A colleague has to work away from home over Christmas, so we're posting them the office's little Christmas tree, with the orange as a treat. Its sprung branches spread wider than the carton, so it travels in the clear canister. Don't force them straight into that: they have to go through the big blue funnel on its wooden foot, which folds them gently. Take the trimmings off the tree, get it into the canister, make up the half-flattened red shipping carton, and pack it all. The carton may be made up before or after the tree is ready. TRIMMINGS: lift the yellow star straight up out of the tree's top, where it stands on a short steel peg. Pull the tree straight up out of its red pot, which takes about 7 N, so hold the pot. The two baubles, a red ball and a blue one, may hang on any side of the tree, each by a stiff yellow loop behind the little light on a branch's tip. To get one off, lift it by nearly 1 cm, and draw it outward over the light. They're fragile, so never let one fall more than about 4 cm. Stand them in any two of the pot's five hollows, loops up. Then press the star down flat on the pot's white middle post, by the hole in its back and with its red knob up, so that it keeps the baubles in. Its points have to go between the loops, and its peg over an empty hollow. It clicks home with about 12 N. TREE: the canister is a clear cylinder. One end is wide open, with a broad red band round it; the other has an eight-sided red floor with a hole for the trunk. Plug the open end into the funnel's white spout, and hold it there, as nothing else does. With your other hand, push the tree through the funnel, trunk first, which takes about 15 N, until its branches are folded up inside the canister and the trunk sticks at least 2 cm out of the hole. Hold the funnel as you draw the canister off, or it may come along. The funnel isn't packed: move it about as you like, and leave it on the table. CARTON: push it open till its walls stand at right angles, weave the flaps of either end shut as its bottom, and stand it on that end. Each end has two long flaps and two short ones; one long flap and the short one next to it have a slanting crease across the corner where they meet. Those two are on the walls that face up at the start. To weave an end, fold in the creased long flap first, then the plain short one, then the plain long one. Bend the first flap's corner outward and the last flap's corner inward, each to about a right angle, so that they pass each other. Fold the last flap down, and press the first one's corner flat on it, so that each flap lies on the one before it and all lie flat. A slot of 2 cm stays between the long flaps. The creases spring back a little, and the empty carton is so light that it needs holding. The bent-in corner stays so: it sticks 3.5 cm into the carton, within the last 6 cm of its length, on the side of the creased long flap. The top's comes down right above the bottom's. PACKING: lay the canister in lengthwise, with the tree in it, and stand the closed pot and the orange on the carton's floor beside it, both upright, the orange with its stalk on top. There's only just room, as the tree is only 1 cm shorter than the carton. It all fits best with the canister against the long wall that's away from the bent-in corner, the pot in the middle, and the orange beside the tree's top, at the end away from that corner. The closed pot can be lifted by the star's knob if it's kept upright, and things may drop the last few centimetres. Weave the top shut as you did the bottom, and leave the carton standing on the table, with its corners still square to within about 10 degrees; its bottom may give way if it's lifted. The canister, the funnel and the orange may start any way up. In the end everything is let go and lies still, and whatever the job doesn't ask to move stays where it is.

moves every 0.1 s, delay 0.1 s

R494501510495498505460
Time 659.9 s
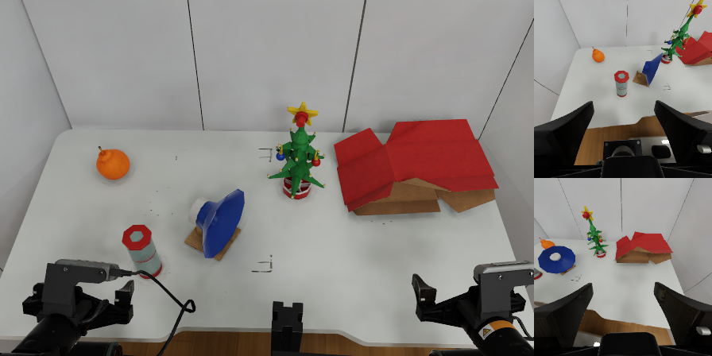C552 R576680338488548587599504512100 L431683337509558581599499490100

R487501521489496510460
R479501530485496514460
R475498534485497515474
R472497534487498513487
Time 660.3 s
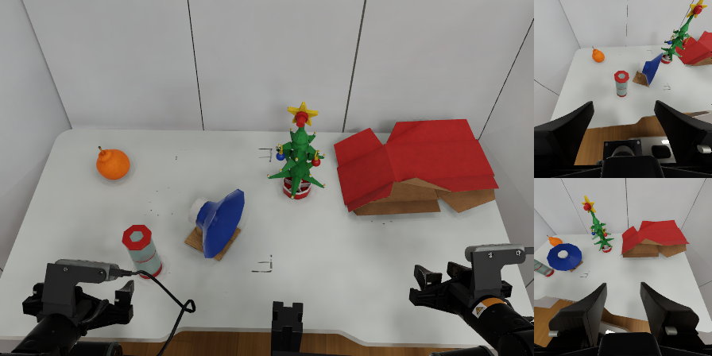C552 R571683344479559578598516514049 L431683337509558581599499490100

R468497533487498513500
R474497526491499510500
R472497525491501510500
R470498526490502508500
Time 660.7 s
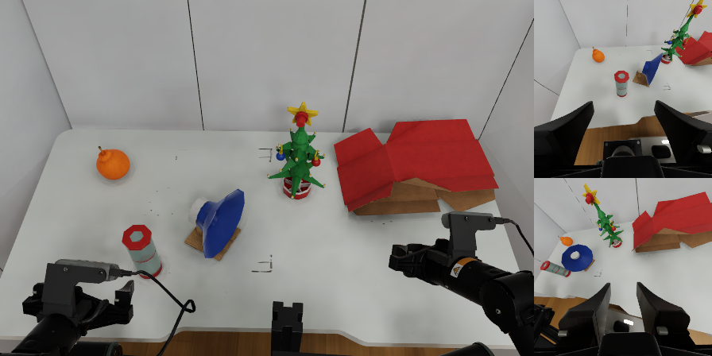C552 R561684353468567566594532513042 L431683337509558581599499490100

R469499527490502508500
R467499527491502508500
R464500526491502508500
R460500525491502508500
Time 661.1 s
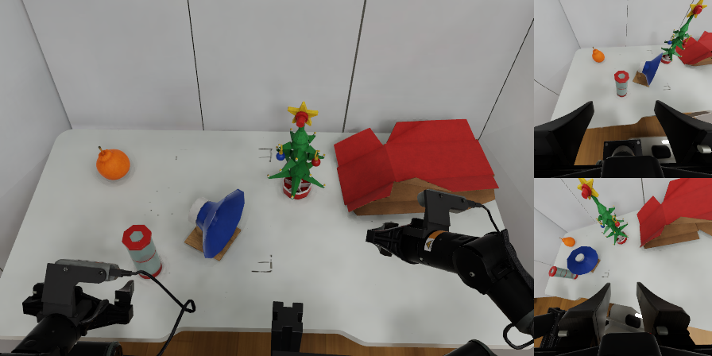C552 R552685360464573558591540507042 L431683337509558581599499490100

R459501524491503508500
R458501523491504508500
R458502522491504508500
R458503521492504507500
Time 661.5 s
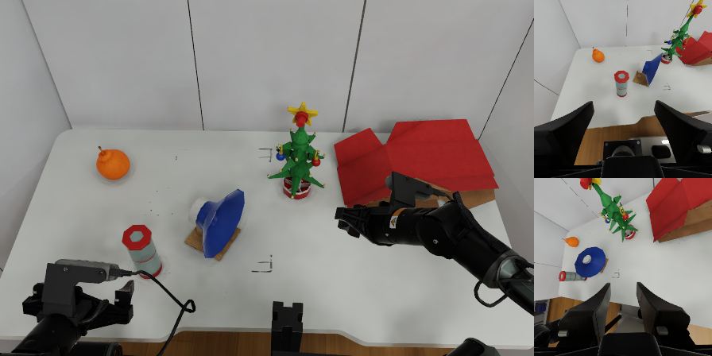C552 R539687367460577549588547498042 L431683337509558581599499490100

R458502520493504507500
R457502520493505507500
R457503519493505507500
R456504519493505507500
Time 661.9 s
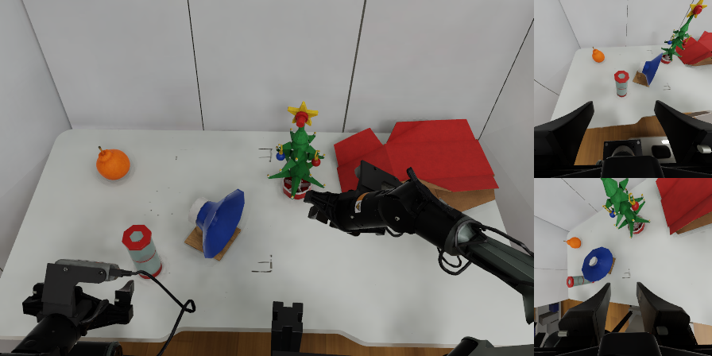C552 R525689373457579543585552489042 L431683337509558581599499490100

R456504518493505507500
R456504517493505507500
R456505516493505507500
R456505516493505506500
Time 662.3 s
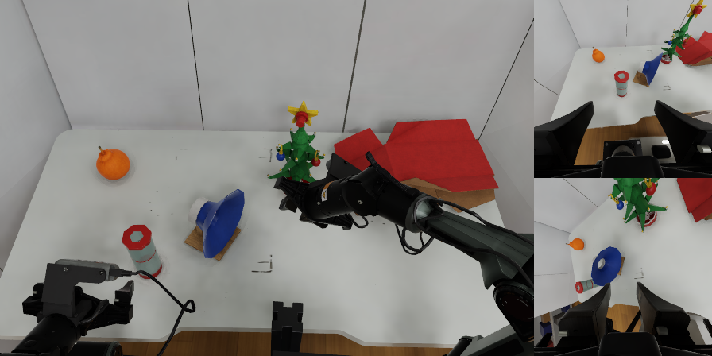C552 R512692379455581538581555479042 L431683337509558581599499490100

R456506516493506506500
R456506516494506506500
R460506513494505506500
R471504509496504505500
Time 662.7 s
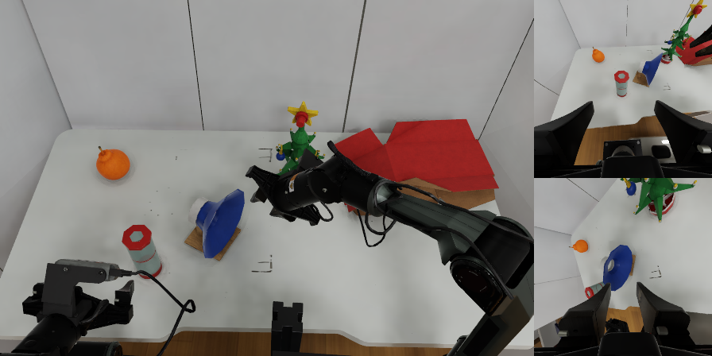C552 R499694384453581535576558471042 L431683337509558581599499490100

R476503508496503504500
R478502508497503504500
R478502507497503503500
R481503505497502503500
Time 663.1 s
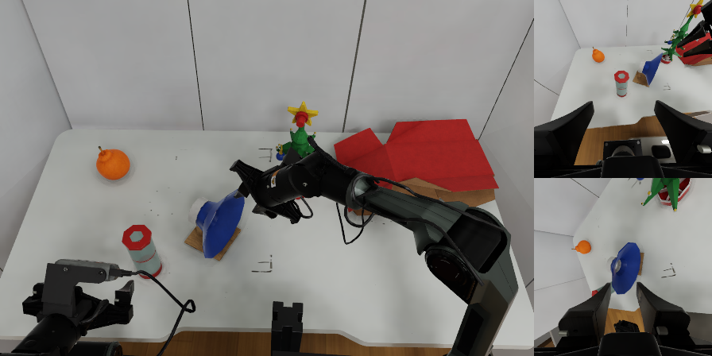C552 R490696387450580533572560464042 L431683337509558581599499490100

R484502504498502502500
R487502503
R489502502498501501500
R490502502
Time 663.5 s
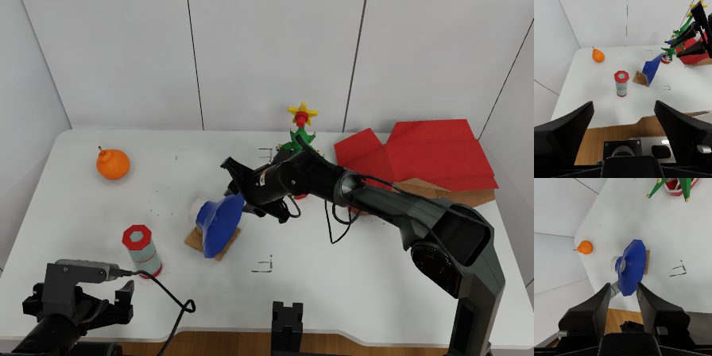C552 R486697388449580533569560461042 L431683337509558581599499490100

R490502503498501501500
R490501502
R493501501
R495500500
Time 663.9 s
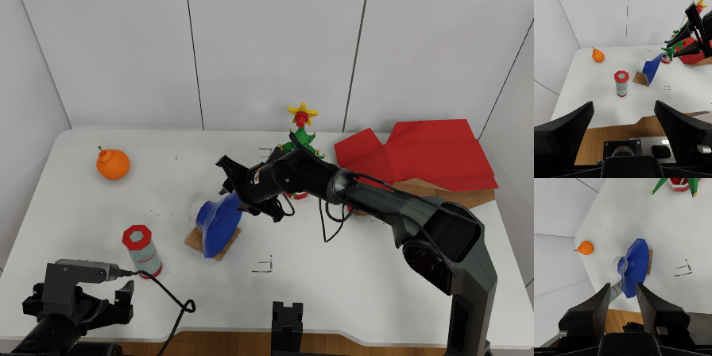C552 R483698390449580532568560459042 L431683337509558581599499490100

R497500499
R498500499
R498500499
R498500499
R498500499
R498500499
R498500499
hold
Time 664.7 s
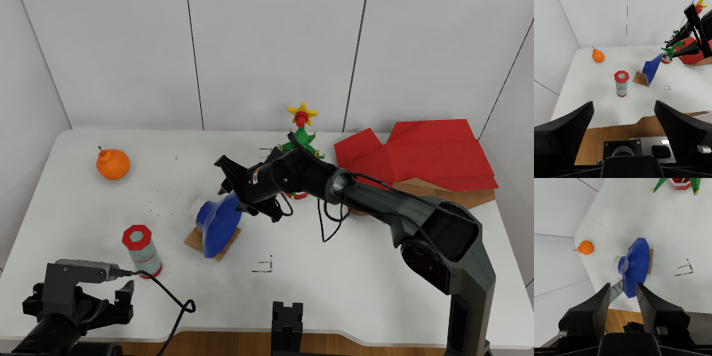C552 R482698390449580532568560459042 L431683337509558581599499490100

hold
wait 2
R495507503
R490514506
R491512505
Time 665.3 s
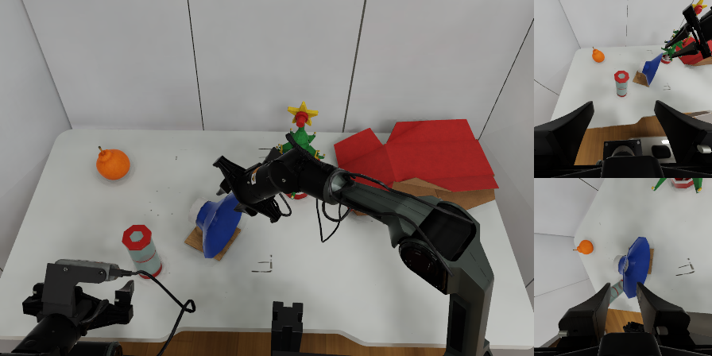C552 R482698390449580532569560459042 L431683337509558581599499490100

R490511506501499501500
R490508506
R489508507
R492505506
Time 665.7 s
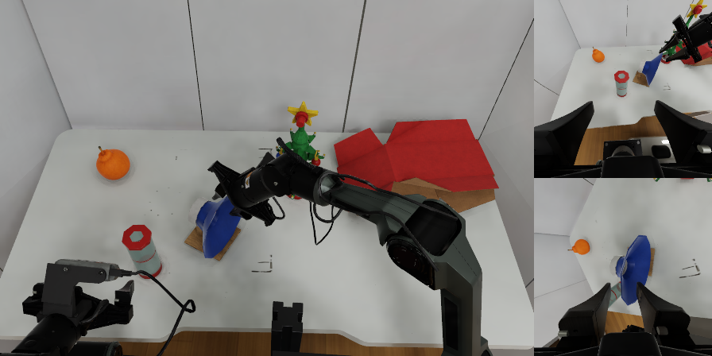C552 R479704391449581530569559458042 L431683337509558581599499490100

R493504505
R494503505
R493503505
R493504505
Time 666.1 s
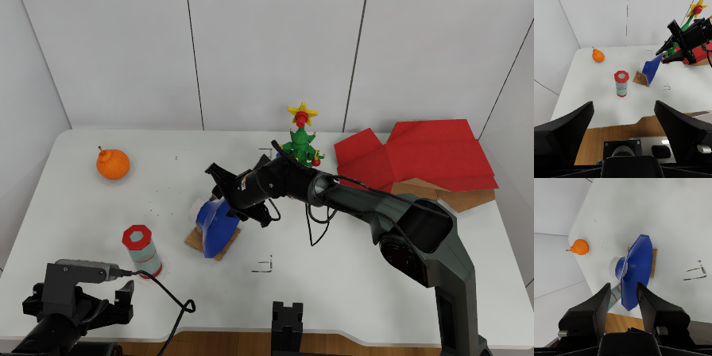C552 R477707392449581530569559458042 L431683337509558581599499490100

R493504505
R493504505502498502500
R495501504502498502460
R497499503502499501460
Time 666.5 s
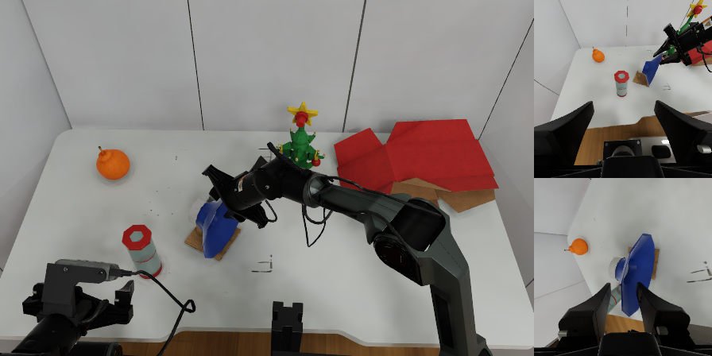C552 R475709392449581530569559458042 L431683337509558581599499490100

R499497504502500501475
R499497504502500501494
R500498503
R500498503
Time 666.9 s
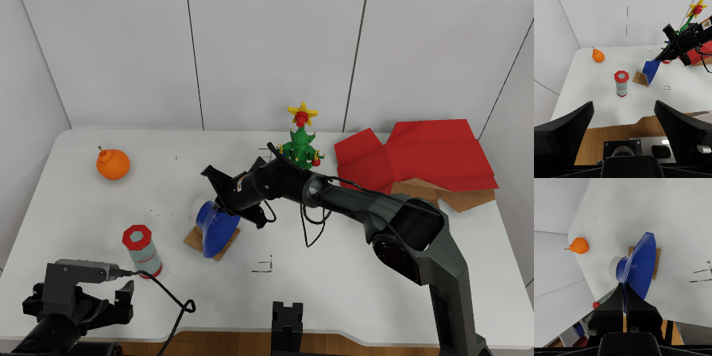C552 R475709392448580530569560459002 L431683337509558581599499490100

R500498503
R500498503
R500498503
R500498503
R500498503
R500498503
R500499502
R500499502
R500498502
R501498502
R501499502
R501499502
R501499502
R501499502
R501499502
R503493498501498500500
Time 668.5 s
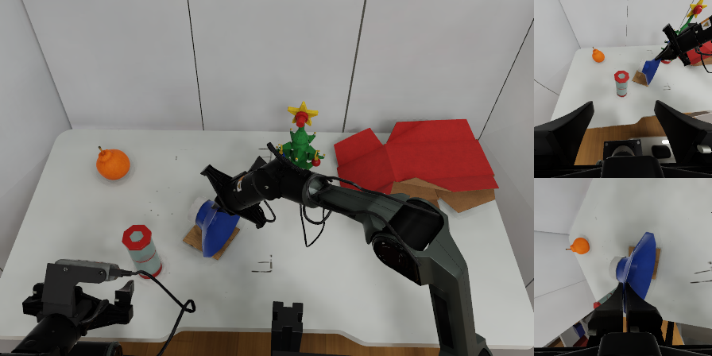C552 R474709393448580530569560459002 L431683337509558581599499490100

R505487494500497500500
R513488482500492500500
R520491470500487500499
R516493474499489500500
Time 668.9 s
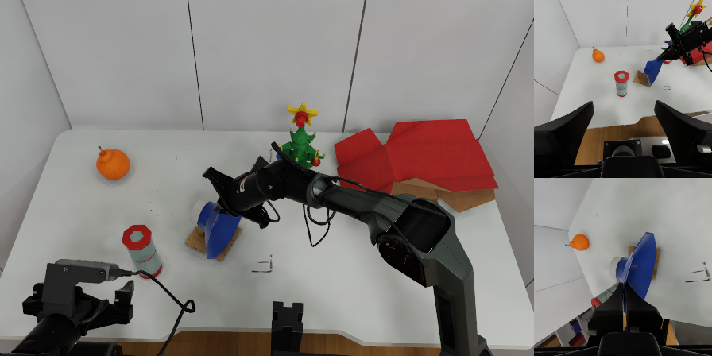C552 R476708391447580529571560463002 L431683337509558581599499490100

R516494473500488501500
R518494470500486502500
R515494476500489501500
R514493474500488502500
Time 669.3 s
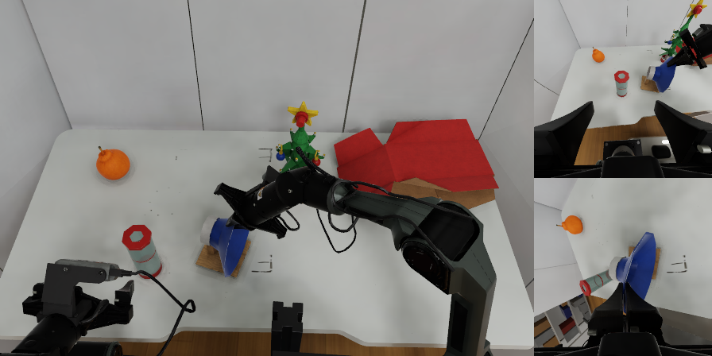C552 R483707380444581519577559475002 L431683337509558581599499490100

R516493473500488501500
R516495474500488501500
R513496475499490501500
R511497478498491501500
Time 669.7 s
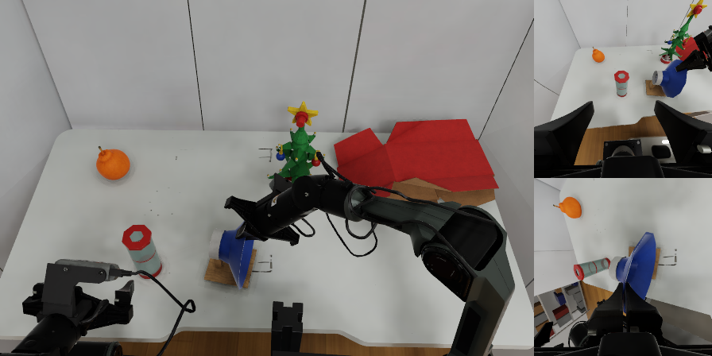C552 R487707373442580513579560484002 L431683337509558581599499490100

R510497480498492501500
R509496482498493501500
R507496485499495501500
R506496486498495501500
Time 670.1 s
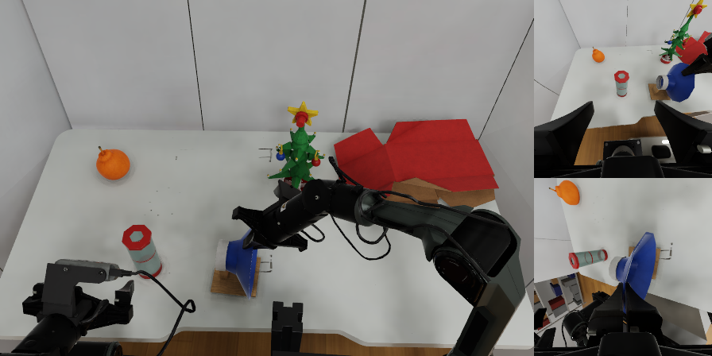C552 R491707368441580508580560491002 L431683337509558581599499490100

R504496490498497501500
R503499492498498501500
R502502493
R501504494
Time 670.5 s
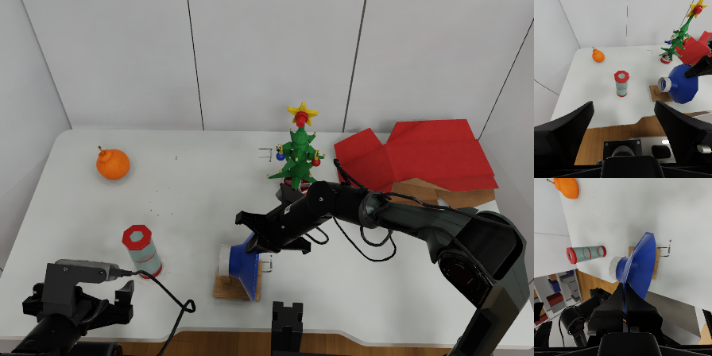C552 R493708365440580505580560494002 L431683337509558581599499490100

R500502496
R500499498
R500498498
R500498498
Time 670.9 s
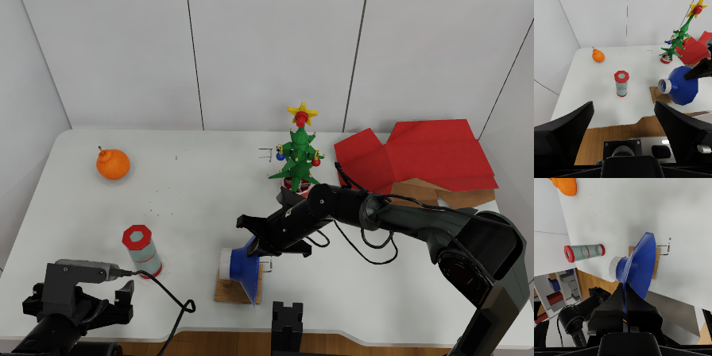C552 R493709365440580505580560494002 L431683337509558581599499490100

R500498498
R500498498
R500499498
R500498498
R500498498
R500498498
R500498498
R500498498
R500498498
R500498498
R500498499
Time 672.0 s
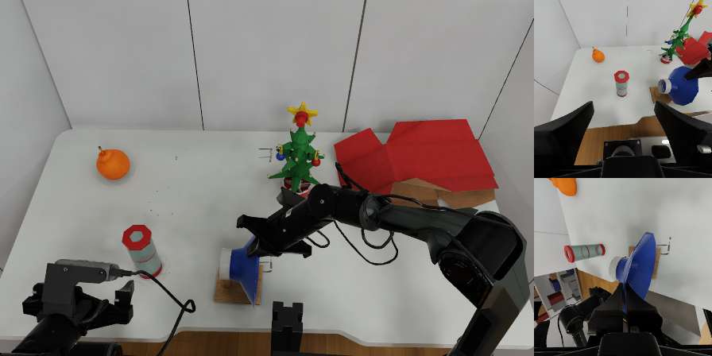C552 R493709364440580505580560494002 L431683337509558581599499490100

hold
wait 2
R500499499500499500535
R500500499500499500535
R500500499500499500523
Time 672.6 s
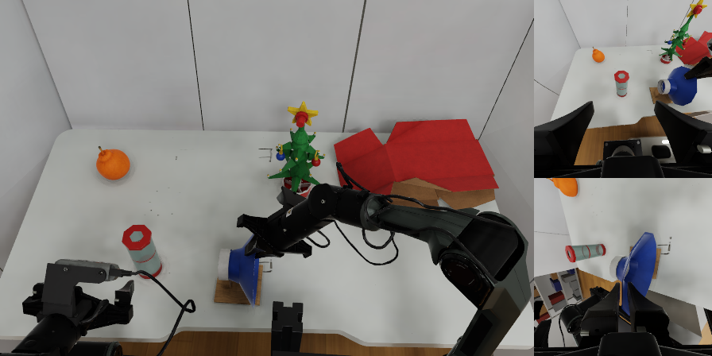C552 R493708364439579505579561494021 L431683337509558581599499490100

R500502499499499499505
R500502499
R501502499
R500502499
R510490499
R519479498
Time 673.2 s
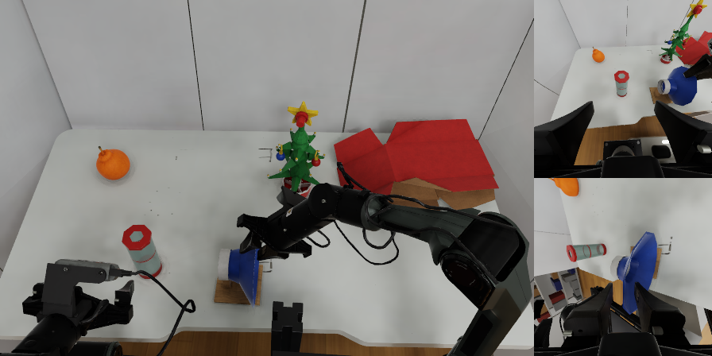C552 R493708364439579505579561494035 L431683337509558581599499490100

R517481498
R521483504503497498511
R526483511506495497511
R524484512506495497505
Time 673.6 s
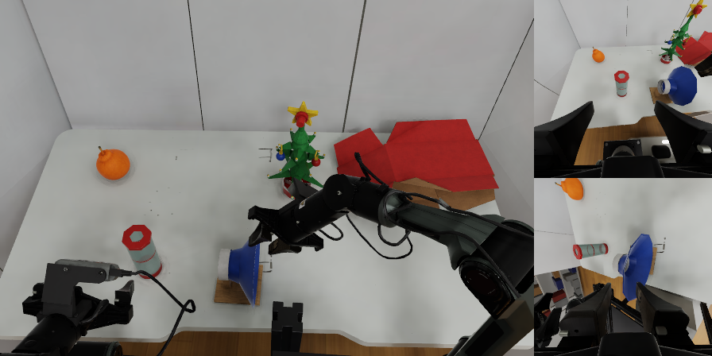C552 R499700365438579505578562495043 L431683337509558581599499490100

R525487517509492496500 L504497511502505503460
R527490523512490495500 L508494522505510506460
R524493522512490496500 L509493525506512507460
R526492524514490495500 L512491529507513508476
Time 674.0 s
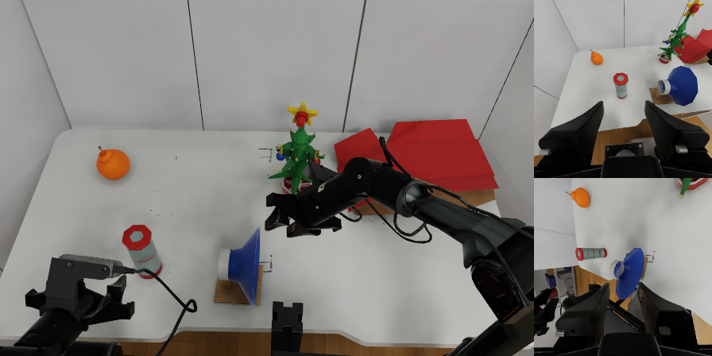C552 R507695371440579509580560507045 L432683340511557581599503484060

R527491525515489495500 L514490531508514509489
R525492523513490495500 L512491528507512508500
R526492524513490495500 L515491528508513508500
R528491525514489495500 L517491529508513509500
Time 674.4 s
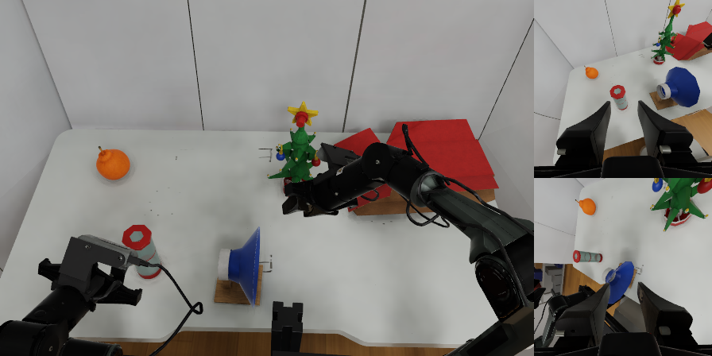C552 R515692379441579516580555523045 L436680349518553583595513471044

R524492522513490495500 L514492526508511509500
R525491523513490495500 L516492526509511509500
R527490525514490494500 L520491527509512509500
R524491522512491495500 L519492524508511507500
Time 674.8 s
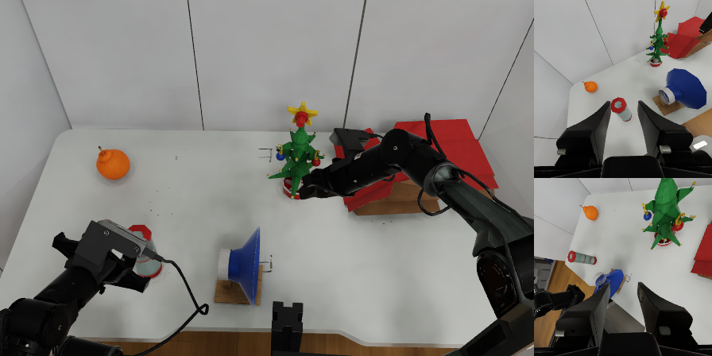C552 R524688388442579522579547539045 L440678357524548584588526460044

R525492523513490494500 L520491525509511508500
R527492525513489494500 L521492527510511510500
R523494522511491495500 L519493524509510509500
R524494523511491495500 L521492524510510510500
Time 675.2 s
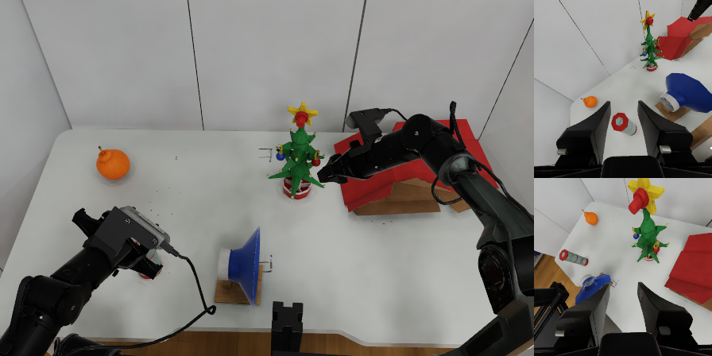C552 R532684395444577529577537552045 L446677364530544584580536452044

R525494524512490495500 L523492525511511510500
R522495521510491495500 L521492522510510509500
R523494522511491495500 L522490523511510509500
R525493524512490495500 L525490525512511510500
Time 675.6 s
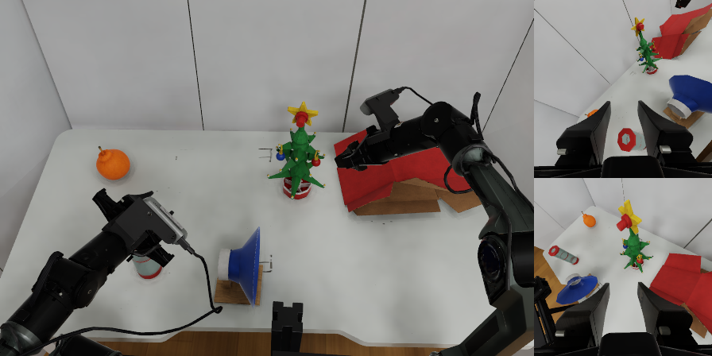C552 R541680403445575536573522565045 L453676372536540585569550447044

R522495521511491496500 L523488522511509508500
R523494522511491495500 L525486524513510508500
R525493524513491495500 L528486526514510509500
R521495521510492496500 L525488522512509508500
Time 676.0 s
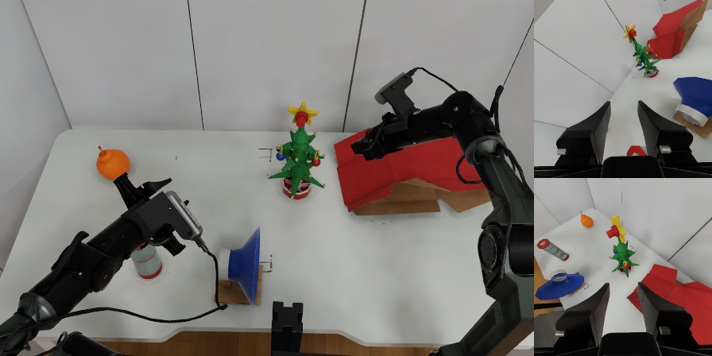C552 R548677410445572541568510573045 L459675378540537584559560446044

R512500512505494497500 L528487523513509509500
R503503505501497499500 L532488526514510510500
R499505501 L526489522512508507500
R499505501 L527490523513508506500
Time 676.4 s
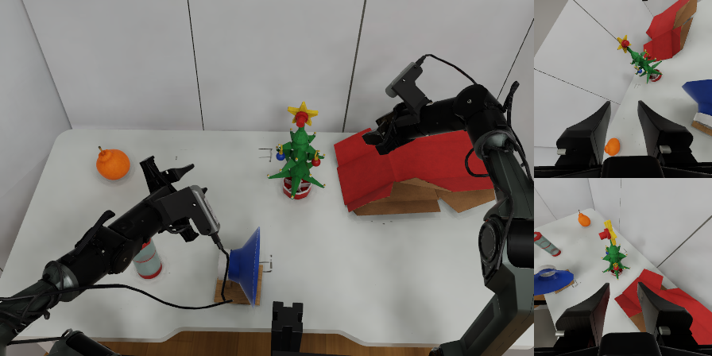C552 R554674415445570546563499577045 L469675386546532583542575448044

R499505501 L531490525514509507500
R499506501 L527490520513508507500
R499506501 L529491521514508507500
R499506501 L532492523515509508500
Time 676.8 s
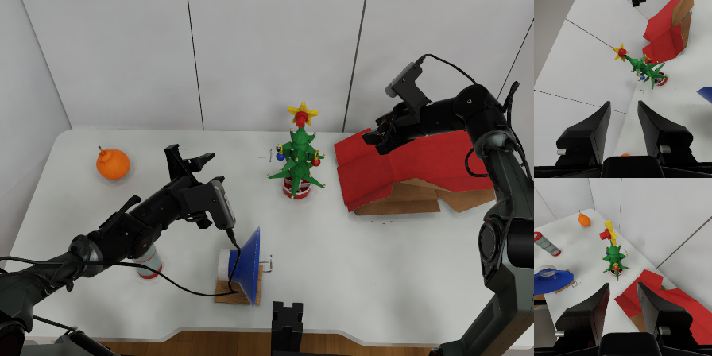C552 R554674415445570546563499578045 L477675393550528582532582453044

R499506501 L527492520513507506500
R499506501 L529492521514508507500
R499506501 L533494523516509508500
R499505501 L528494519513507506500
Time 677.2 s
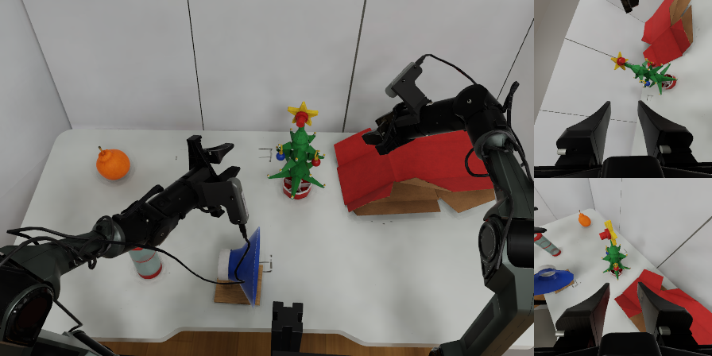C552 R554674415445570545563499578045 L486675400556522580519591462043

R499503500 L530495519515508507500
L533496521516508507500
L528495518514507506500
L528496516514507506500
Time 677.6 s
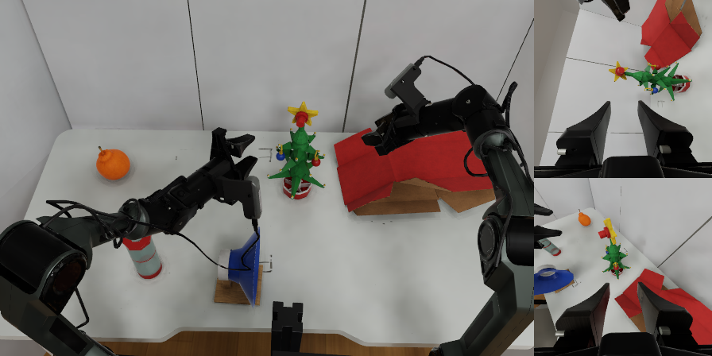C552 R554675415445570545563500578045 L495677407561517578507596474043

L527496516514507505500
L527497516514507505500
L520496511510505503500
L517495508509504502500
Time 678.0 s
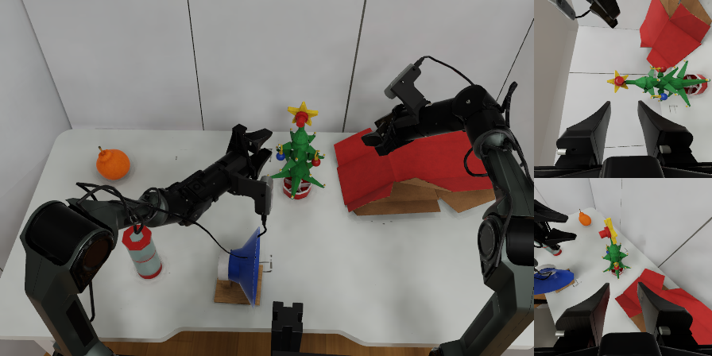C552 R554675415445570544563500578045 L503678412565512575498599486043

L516494508508504502500
L515494508509504502500
L513495507508503501500
L512495506507503501500
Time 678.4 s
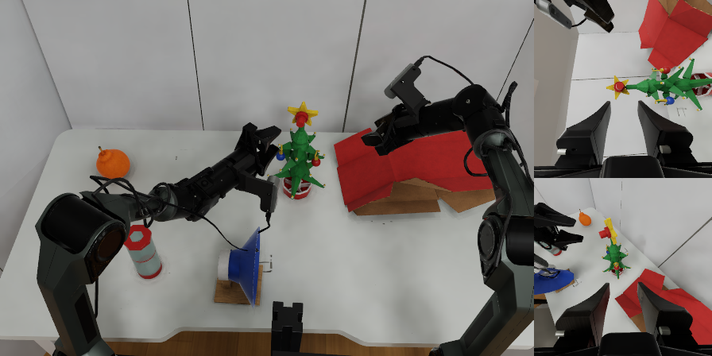C552 R554675415445570544563500578045 L507679415567509573494600493043

L511495505506502501500
L511494505506503501500
L512494505506503501500
L509494504505502500500
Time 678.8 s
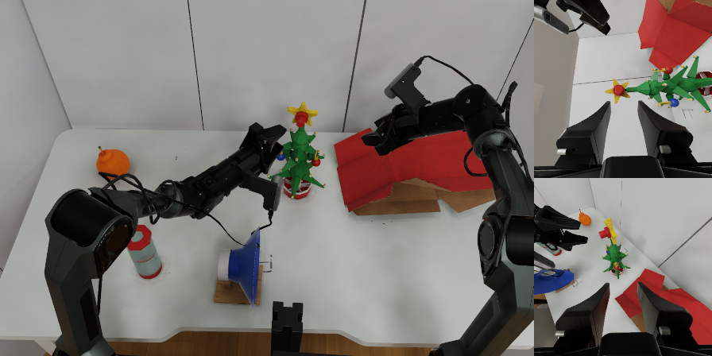C552 R554675415445570544563500578045 L509680416569508572491600498043

L506494502504501499500
L505493501503501498500
L504493500503501498500
L504493501
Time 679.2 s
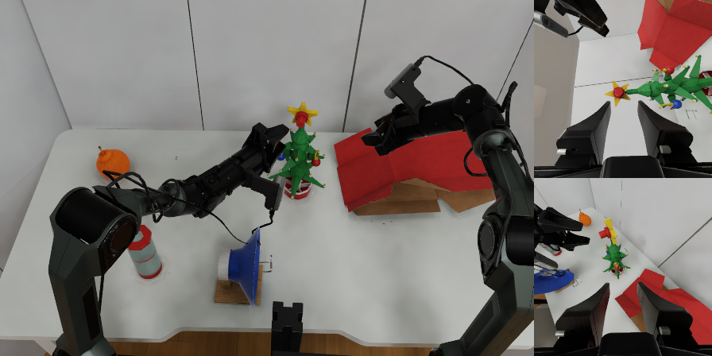C552 R554675415445570544563500578045 L510680417570507572490599500043

L504493501
L503494501
L503493501
L503493501
L503493501
L503493501
L503493501
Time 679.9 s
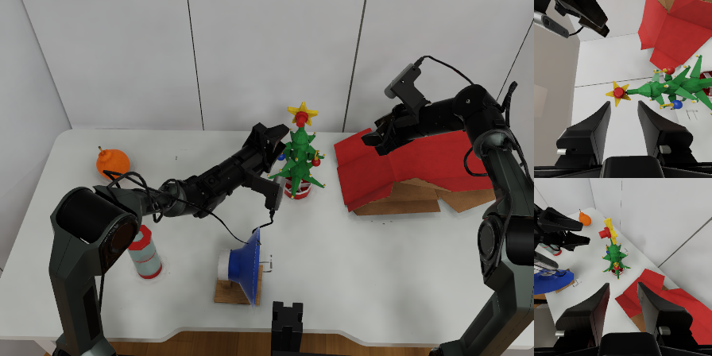C552 R554675415445570544563500578045 L511680417570507571490599501043

L503495500
L502497500
L502499500
L501499500
